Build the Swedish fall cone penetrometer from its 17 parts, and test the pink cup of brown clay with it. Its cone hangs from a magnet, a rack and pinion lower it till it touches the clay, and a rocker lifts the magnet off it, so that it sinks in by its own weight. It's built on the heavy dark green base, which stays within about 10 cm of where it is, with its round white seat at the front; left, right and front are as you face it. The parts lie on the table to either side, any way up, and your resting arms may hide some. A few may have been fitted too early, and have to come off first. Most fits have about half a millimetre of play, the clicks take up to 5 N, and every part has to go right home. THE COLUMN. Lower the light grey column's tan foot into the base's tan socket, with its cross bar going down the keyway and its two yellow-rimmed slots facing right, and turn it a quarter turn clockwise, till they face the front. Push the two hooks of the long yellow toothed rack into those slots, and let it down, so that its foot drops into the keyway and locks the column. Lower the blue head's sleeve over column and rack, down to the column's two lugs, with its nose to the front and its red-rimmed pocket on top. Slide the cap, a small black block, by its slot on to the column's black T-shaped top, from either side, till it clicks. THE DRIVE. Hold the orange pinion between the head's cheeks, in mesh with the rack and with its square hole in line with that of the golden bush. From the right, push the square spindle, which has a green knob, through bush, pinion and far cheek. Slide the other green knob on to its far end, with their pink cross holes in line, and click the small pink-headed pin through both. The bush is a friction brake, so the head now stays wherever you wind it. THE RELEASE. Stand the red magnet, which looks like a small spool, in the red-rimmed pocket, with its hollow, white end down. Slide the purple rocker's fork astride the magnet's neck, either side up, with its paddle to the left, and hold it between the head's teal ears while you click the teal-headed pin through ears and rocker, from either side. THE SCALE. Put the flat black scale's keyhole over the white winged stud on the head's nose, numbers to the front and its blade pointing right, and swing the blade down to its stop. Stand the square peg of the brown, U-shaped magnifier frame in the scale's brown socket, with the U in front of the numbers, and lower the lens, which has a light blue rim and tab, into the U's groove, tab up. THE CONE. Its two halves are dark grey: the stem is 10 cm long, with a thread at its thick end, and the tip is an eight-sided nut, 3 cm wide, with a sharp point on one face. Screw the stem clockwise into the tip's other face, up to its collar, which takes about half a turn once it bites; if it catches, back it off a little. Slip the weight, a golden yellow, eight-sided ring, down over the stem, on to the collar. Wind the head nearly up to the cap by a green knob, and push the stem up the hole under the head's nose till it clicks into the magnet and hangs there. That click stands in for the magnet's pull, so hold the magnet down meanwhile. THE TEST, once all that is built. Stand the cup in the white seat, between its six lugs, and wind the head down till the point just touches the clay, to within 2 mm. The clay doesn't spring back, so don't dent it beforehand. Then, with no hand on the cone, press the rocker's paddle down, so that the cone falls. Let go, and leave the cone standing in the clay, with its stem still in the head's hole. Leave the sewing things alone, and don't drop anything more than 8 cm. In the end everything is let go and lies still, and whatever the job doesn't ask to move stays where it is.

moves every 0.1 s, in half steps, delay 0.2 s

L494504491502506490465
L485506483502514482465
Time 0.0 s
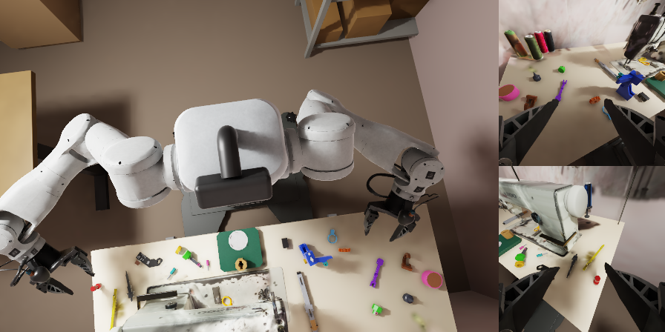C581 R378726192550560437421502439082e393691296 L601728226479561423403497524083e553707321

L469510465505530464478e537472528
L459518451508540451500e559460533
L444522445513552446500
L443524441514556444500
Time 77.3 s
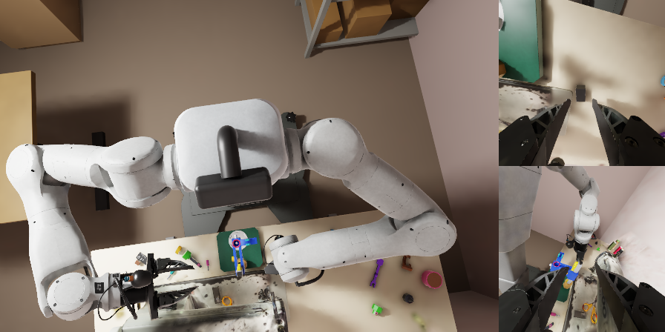C581 R469689206591541507526459412050e376672273 L533753202510596476594499533042e598664239

L504502499
L504502499
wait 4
L500504498
L501510496
L502522492
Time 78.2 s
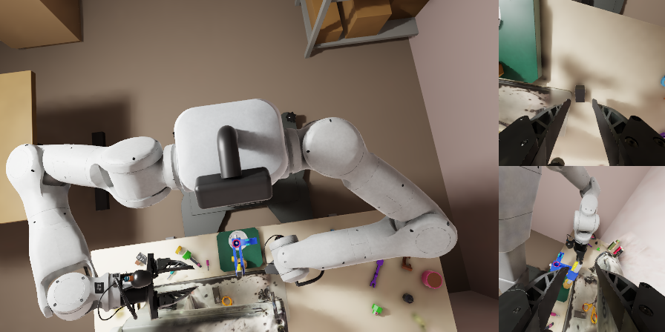C581 R469689206591541507526459412050e376672273 L533754202510596476594498533042e598663239

L504532493
L504536493500498498500
L503538495e486506487
L499530496e490502488
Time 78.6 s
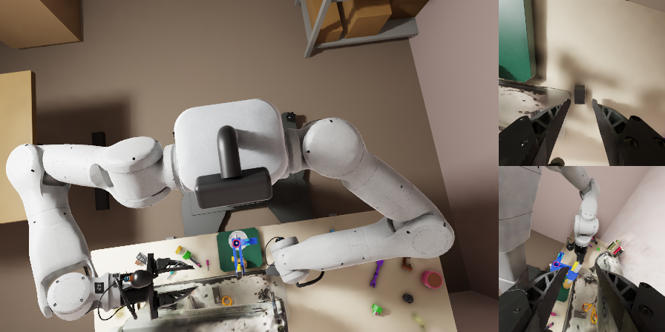C581 R469689206591541507526459412050e376672273 L534758200511596475594498534042e597664238

L501522496
L498512498
L500508500
L502508502
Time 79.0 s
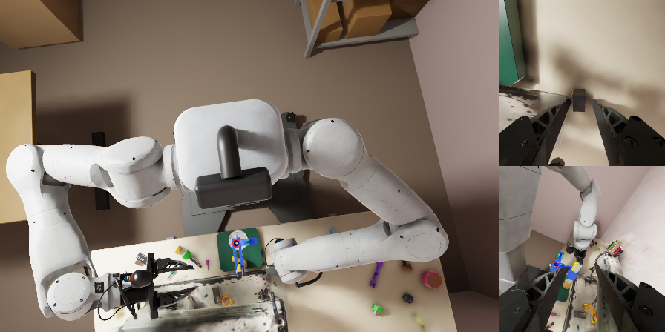C581 R469689206591541507526459412050e376672273 L535763198512596475594498535041e595665237

L502508502
L501508504502500500460
L501508504502500500460
L505502507504500499473
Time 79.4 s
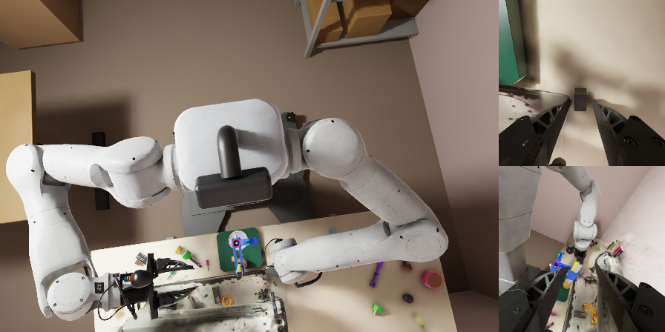C581 R469689206591541507526459412050e376672273 L534763198511596475594498534034e595666236

L501502506502500500481
L501500504502500500481
L499500504502500500481
hold
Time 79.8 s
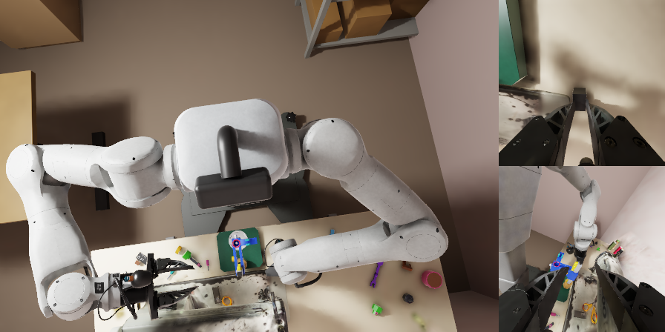C581 R469689206591541507526459412050e376672273 L534763198511596475594498534019e595665236

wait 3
R506512499504500503508 L500492500
R512526501509500504508 L498482500
R524552503519500508505 L496462497
R532572503525502509500 L496450497499500504490
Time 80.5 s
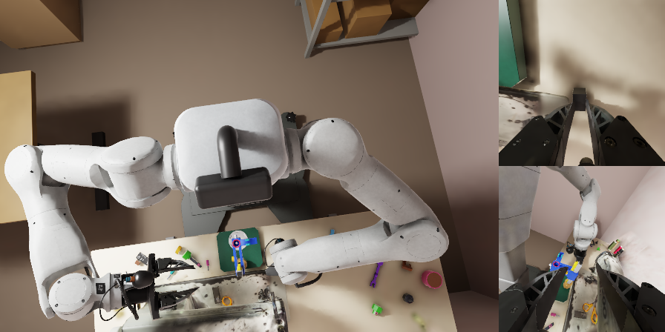C581 R470690206591541508526460412055e376670271 L535762199511597477594497534019e596665237

R540580506532502515500 L490436508505502513490
R543580509535500518500e498372385 L488424518512504521490
R553556519542502523500 L482412529518504530490
R563538532550502527500 L480406539523504537490
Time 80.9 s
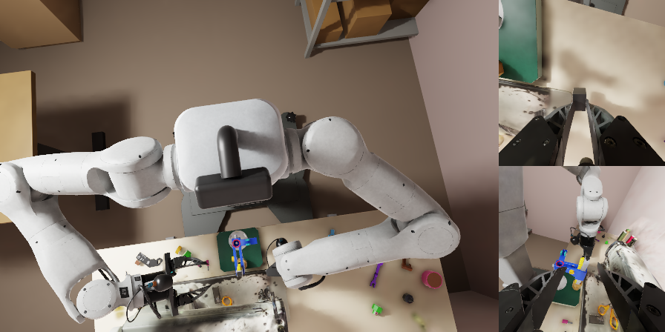C581 R476701206588545513526476406058e374661262 L533755201507598480594500533019e598661239

R573504540553504531500e567380375 L479404543524504542490
R578484545555506538500e583390389 L479404543524504542490
R578476547553508542500 L479406543524504542490
R584472546551508541500 L479408543524504542490
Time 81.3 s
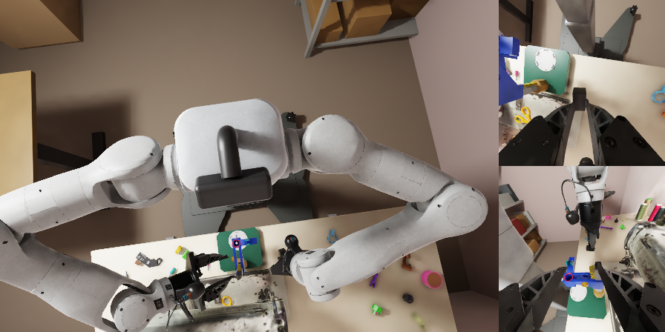C581 R492707211579554528521520404058e383633234 L527735213477597502593521530019e607653253

R578480545541506537500 L482414539522502539490
R572490538532506533500 L484420536523502536490e510502541
R554506534520504521500 L490442527517502526490e507506526
R543518529510502510500 L492464517511500517490
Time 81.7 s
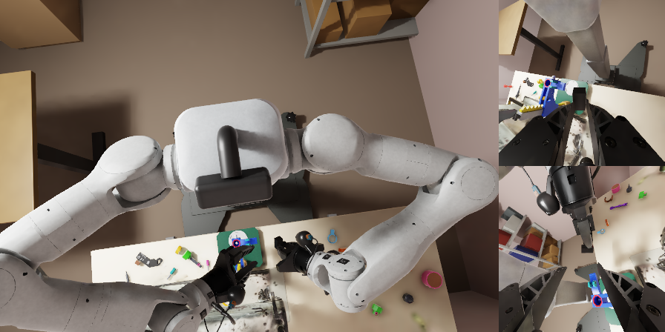C581 R508702220565562544503555417058e402619218 L522716224450584522585542532019e611650263

R526520522505502505500 L498484508505500507490
R517516516 L501496496
R506508509 L501500494
R501502506 L501500496
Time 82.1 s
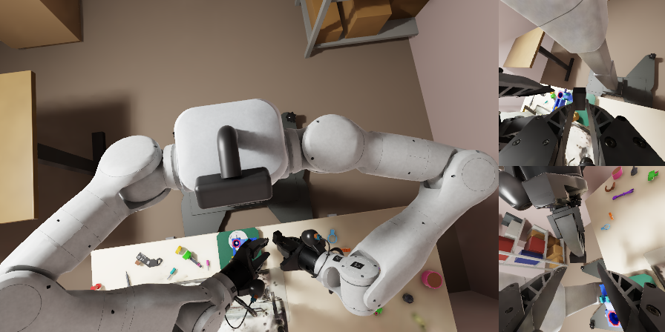C581 R515704224561564547497561421058e411618212 L520710228442576529580548535019e612651266

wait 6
R504502503
R507504508498498500500
R513510515
R519514518498498498500
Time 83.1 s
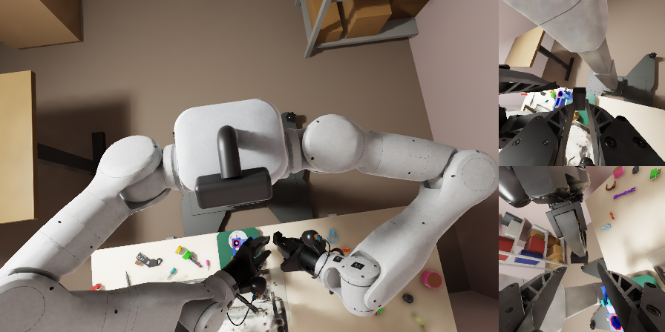C581 R517706226561564547497561421058e413618211 L521710227442576528580548535019e612651266

R520516521
R519518518
R515514515
R512512511
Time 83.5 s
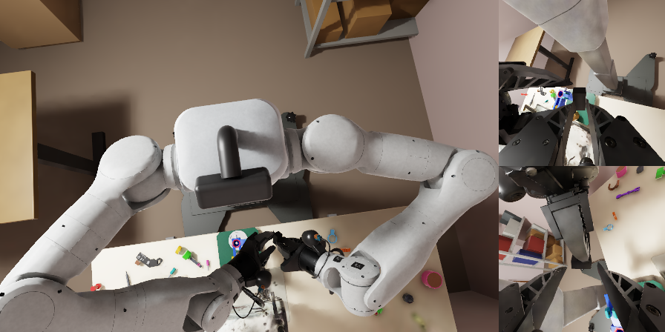C581 R520708229562564546498560420058e415619208 L521710227442576528580548535019e612651266

R507508506
R504504503
hold
hold
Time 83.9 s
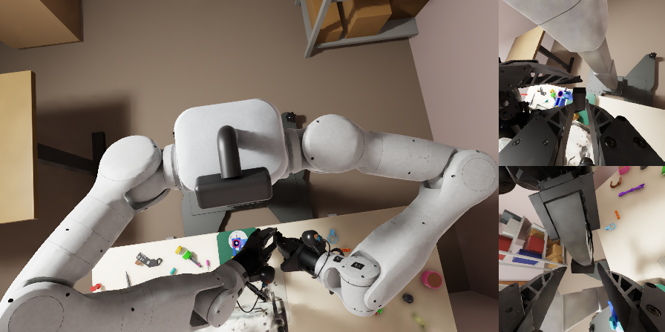C581 R522710231561563547498560420058e418620207 L521710227442576528580548535019e612651266

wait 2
R502500500498500500460
R502500500498500500460
R500500502500500500460
R500500502502500500468
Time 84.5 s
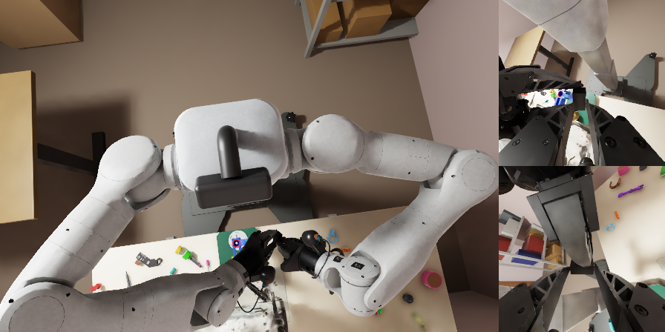C581 R522711231562564546498560420039e418620207 L521710227442576528580548535019e612651266

R500500502500500500468
R500500502500500500468
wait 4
L500496500500500500519
R500502500 L498494498500500500519
L498494498500500500516
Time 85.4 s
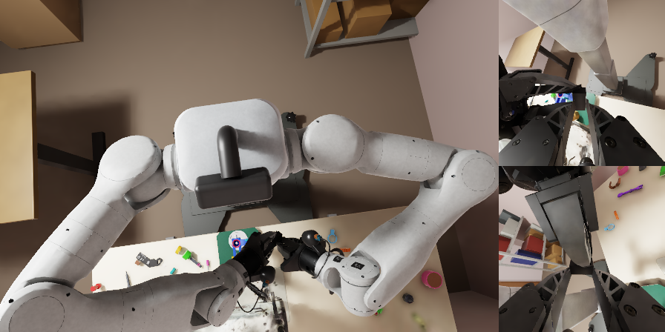C581 R522711231562564546498560420033e418620207 L521710227442576528580548535020e612651266

R501502494 L498496502
R501502494 L502494500
R501502494 L506490499
L515480495
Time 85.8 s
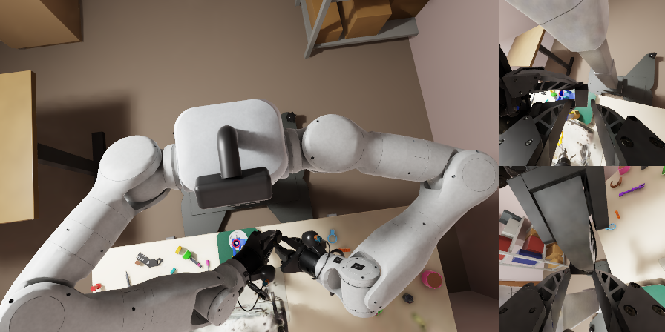C581 R522711231561564547498560420033e418621207 L521709226442577528580548535037e612650266

L522472492
L525466487
L528462485
L523470488
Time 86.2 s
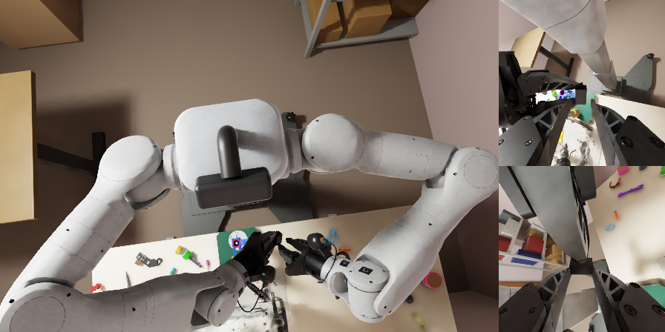C581 R522711231562564546498560420033e418621207 L524705225442576528581548535037e612649267

L516478491
R500486500 L522496494503492495500
R500472500 L532508494506484491500
R498446498 L559526492512470482500
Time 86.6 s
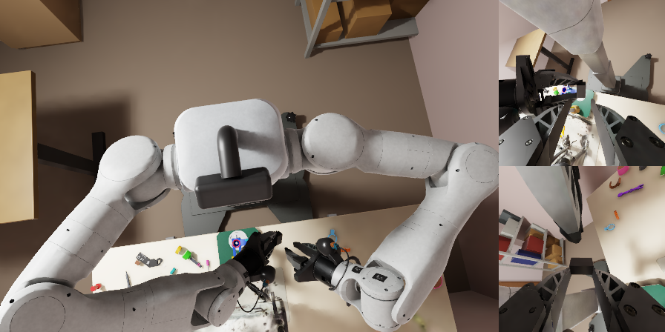C581 R522711231561564546498560420033e418620207 L528700223442577528580547536037e613648269

R497430495496500497490 L582538491516458473500
R488432477490504490490 L594544489516450471500
R477442463485508483490 L599544488516446471500
R459462442478514477490 L602546489516442471500
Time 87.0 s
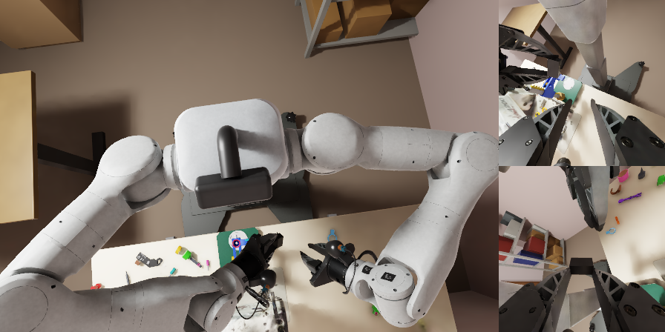C581 R522700229563564545499558419033e413616212 L541705221449583521575531558037e613648275

R445474431471516471490 L602546491514442472500
R432484433471516471490 L600550492511442476500
R427488438471516471490 L596552492511442478500
R423498447473514472490 L585564493510448482500
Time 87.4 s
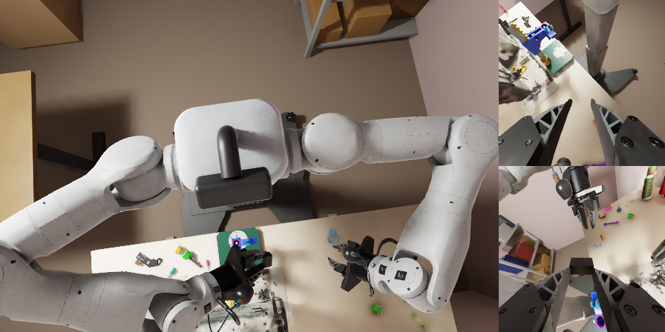C581 R513693216576558528500543409033e395620224 L561714217461592510549511586037e614648284

R420506455473512474490 L577572494505454485500
R422520463474510476490 L567582500505458487500
R427528468477506475490 L561586503504462489500
R439546477481500475490 L544580505506470493500
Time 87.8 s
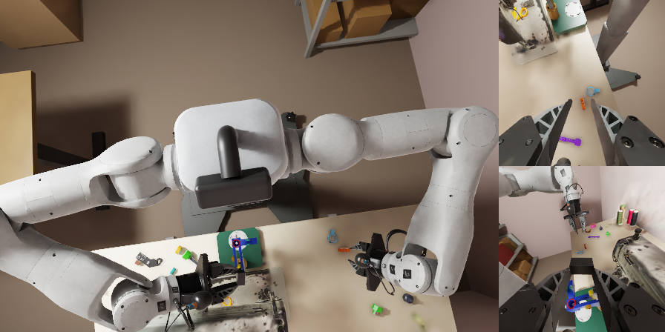C581 R498693206587549511499524403033e378636242 L577725214470596502519504598037e613648288

R450560483482498478490e496526520 L531572507505478495500
R475568495487490485490e519428428 L511550506503490496500
R494550501493490492490 L500524508
R497562505493484496490 L495516505
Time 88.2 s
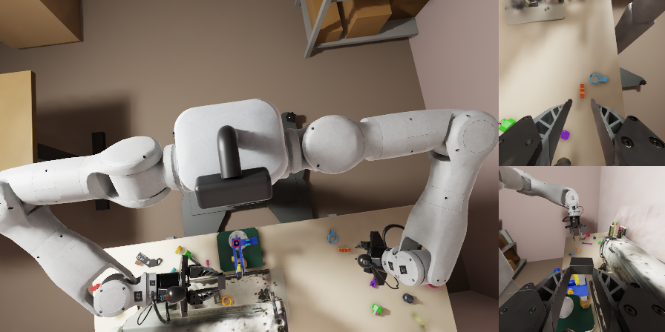C581 R486702201595532504503505400033e374650252 L587741213477597497496502600037e613649288

R517552508492484490490 L495512503
R529550510497486495490 L497508505
R525524509498492498490 L497504504
R517508506 L497502504
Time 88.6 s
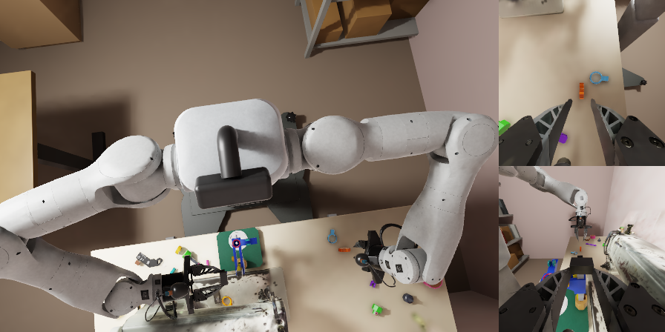C581 R487712202596527512513498401033e382639233 L587744213478597497495502600037e613649287

R510500502 L497502504
R505500503
hold
hold
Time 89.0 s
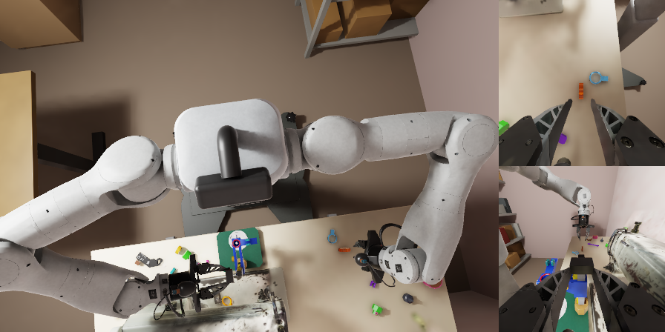C581 R490714202595527514515497401033e385639228 L587745213478597498495501600037e613649287

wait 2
R504498501
R508498502
R506500501
R506500501
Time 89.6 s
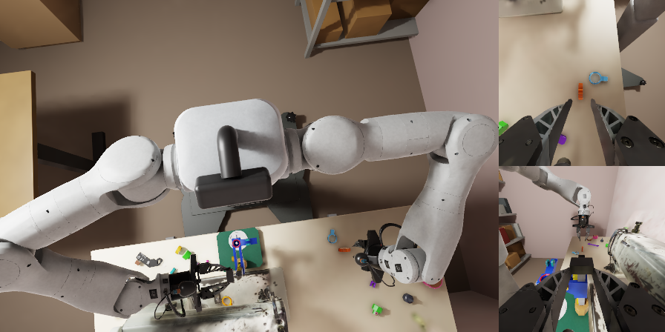C581 R491714203595527514515497401033e385639227 L587745213478597498495501600037e613649287

R508498502
R506498501
hold
hold
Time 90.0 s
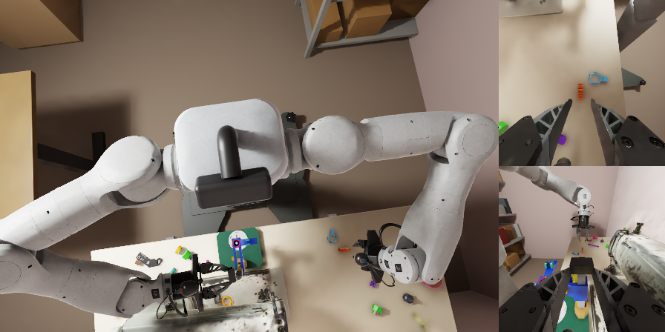C581 R492714203595526514516497401033e386639227 L587745214478597498495501600037e613649287

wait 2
R502502500
hold
R504500501
R506500501
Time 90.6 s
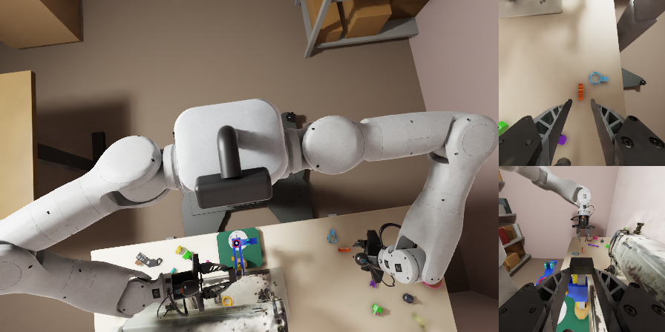C581 R492714203595526514515497401033e386639226 L587745214478597498495501600037e613649287

R508500502
R508500502
R507500504
R505498503
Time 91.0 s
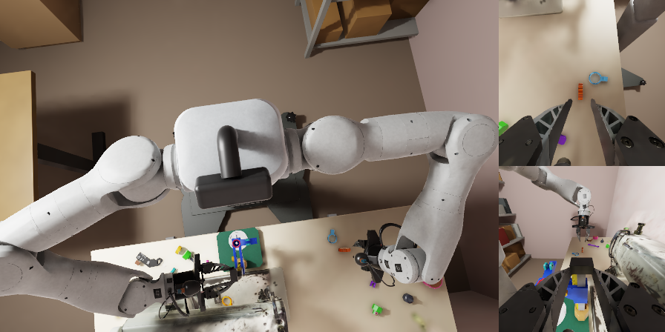C581 R494714203595527514515497401033e386639226 L587745214478597498495501600037e613649287

R504498503
hold
hold
hold
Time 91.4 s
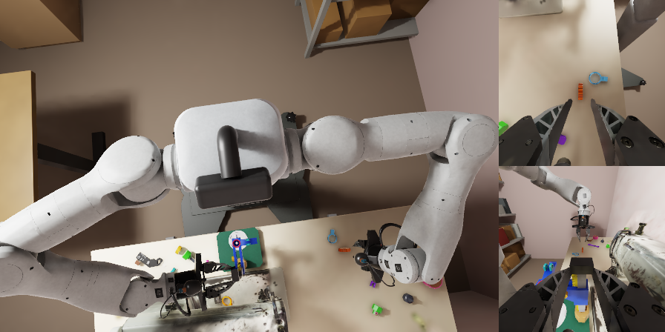C581 R494714203595527514515497401033e387639225 L587745214478597498495501600037e613649287

R506500501
R508500502
R505500503
R506500501
R508498502500500502490
R510498502
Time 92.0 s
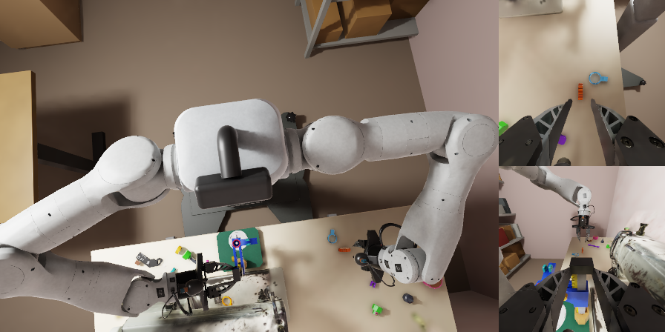C581 R495714203595527514515497401033e387639225 L587745214478597498495501600037e613649287

R509498504
R509498504
R509496504
R509496504e510490490
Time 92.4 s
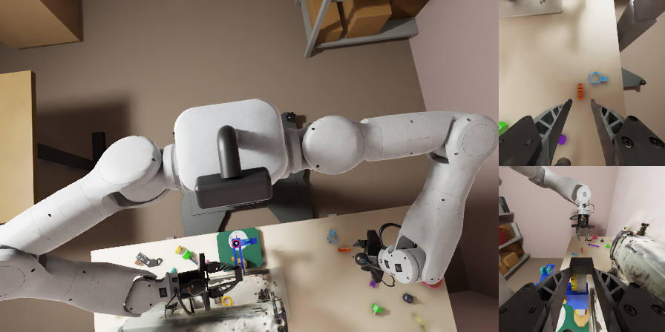C581 R497714203595528514515497401033e388639224 L587745214478597498495501600037e613649287

R505496503e508492491
R503496505
R503496505
R503496505
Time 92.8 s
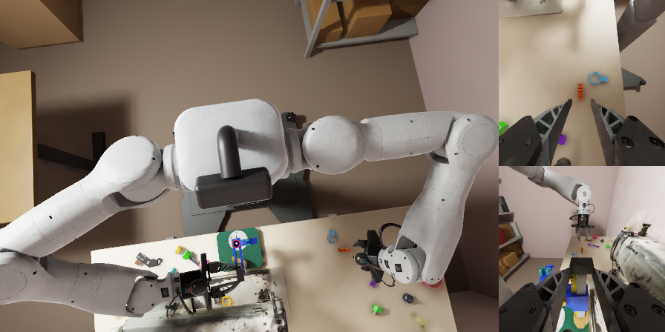C581 R498714203595528514515497401033e389637223 L587745214478597498495501600037e613649287

R503496505
R503496505
R503496505
R503496505
R503496505
R503496505
R503496505
R501496504
R501496504
R502498502500500500518
R500500500500500500518
R500500500500500500515
hold
R495500497
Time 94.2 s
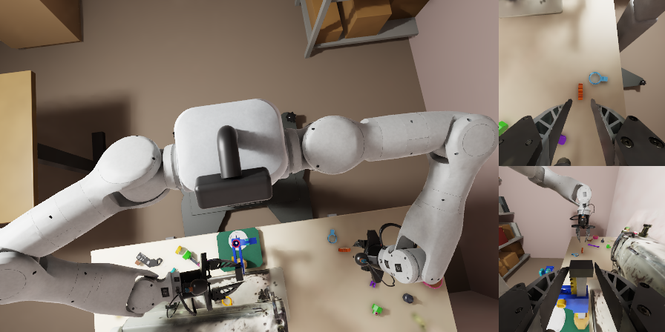C581 R498714204595528514515497401049e389637223 L587745214478597498495501600037e613649287

R489498496
R475496495
R465494493
R452488496491502502500
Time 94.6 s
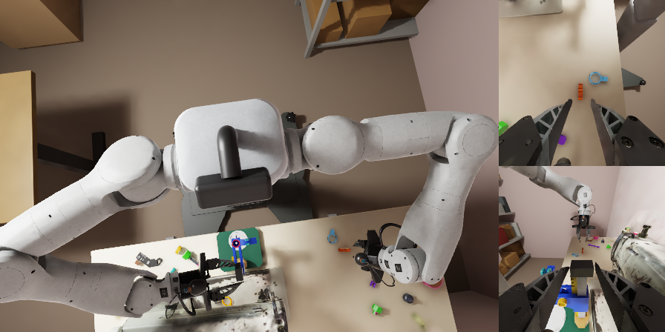C581 R497713204595528514516497401049e389637223 L587745214478597498495501600037e613649287

R445484501481500502500
R442476523460496506500
R443472537445494511500
R456460546433490508500
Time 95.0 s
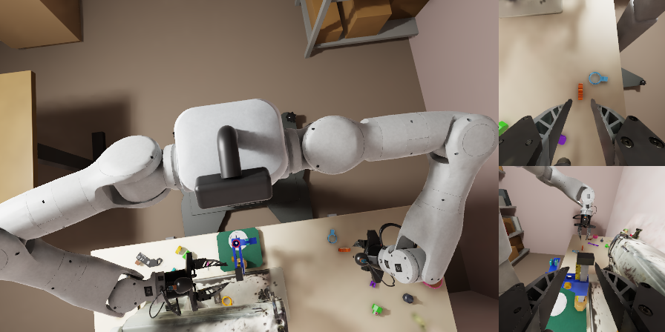C581 R488711204594530513517491402049e382637233 L587745214478597498495501600037e613649287

R441466557417484517500e536320554
R429486555411480524500e533348574
R434504543415478525500e523406585
R445530519421476524500e505466564
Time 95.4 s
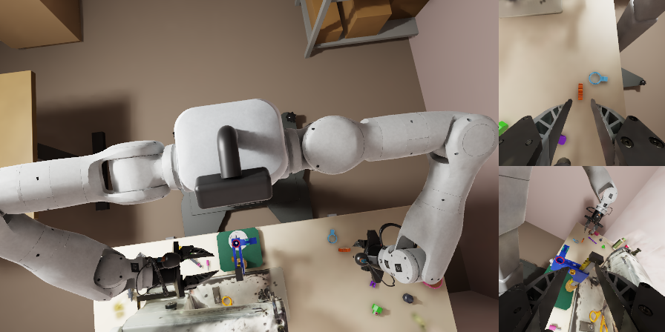C581 R478708213589545504529448420049e378625251 L587745214478597498495501600037e613649287

R452550504425474525500
R456558497433472527500
R458558497437470530500
R460560498440468530500
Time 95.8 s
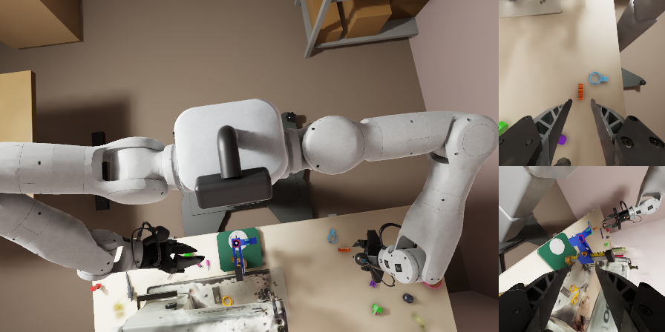C581 R466716216580560490554423466049e380616262 L587745214478597498495501600037e613649287

R459560500444466533500
R459560500446464536500
R459562502447464536500
R461562502453462537500
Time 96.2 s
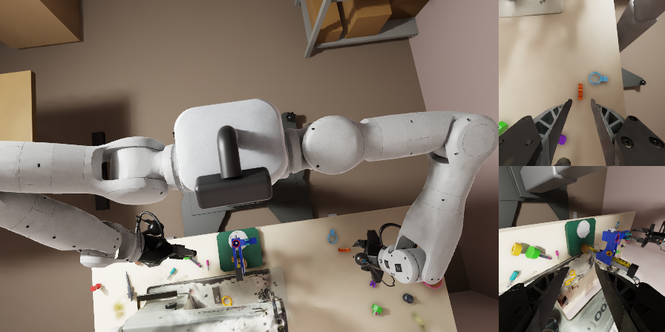C581 R457729215567571479574435517049e380617262 L587745214478597498495501600037e613649287

R458564504454460542500
R459562500458458542500e495524466
R463562502463460541500e493532466
R474558497473468533500
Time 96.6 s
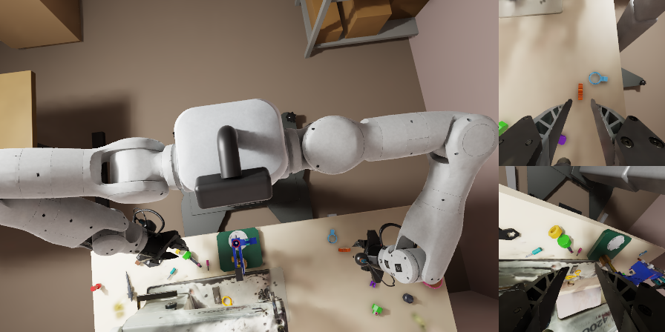C581 R449739214554578469578468555049e379620259 L587745214478597498495501600037e613649287

R486552497483478523500
R495536493489488512500
R501526494497496505500
R499514496
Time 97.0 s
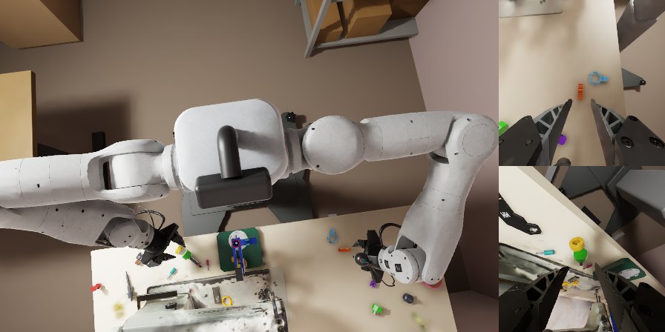C581 R444751213542583463565500576049e376628254 L587745214478597498495501600037e613649287

R498504498
hold
hold
hold
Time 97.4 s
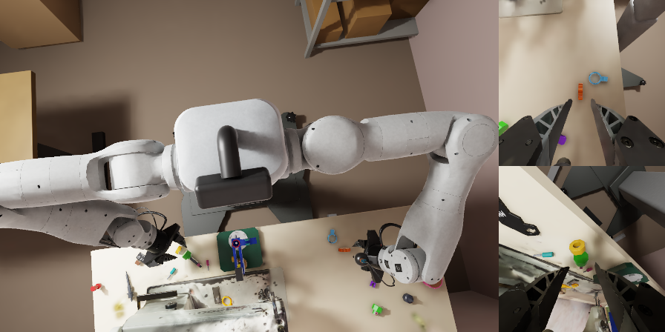C581 R444754212541583463564503577049e375633254 L587745213478597498495501600037e613650287

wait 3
L496502499
L494504501
L487518501
L484530501
L483536503
L487536501
L494532501
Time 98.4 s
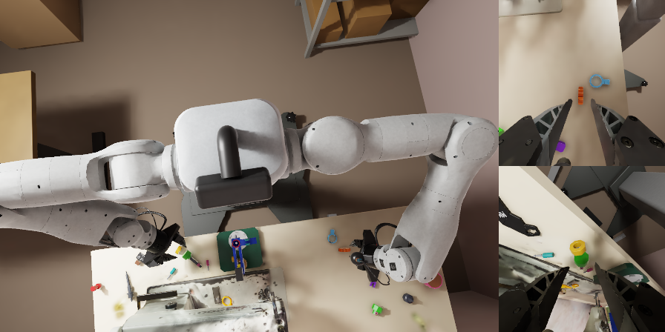C581 R444754212541583463564503577049e375633254 L585748213477597497495502600037e613650285

L496524501
L498516500
L500510500
L502506500
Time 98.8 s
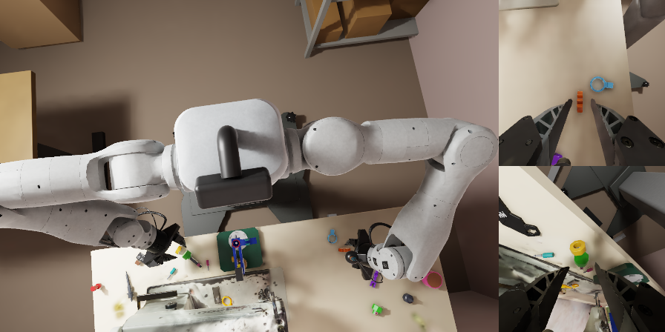C581 R444754212541583463564503577049e375633254 L583753213477597498495501600037e614651283

hold
L502502498502500500463
L502502498502500500463
L500500500500500500476
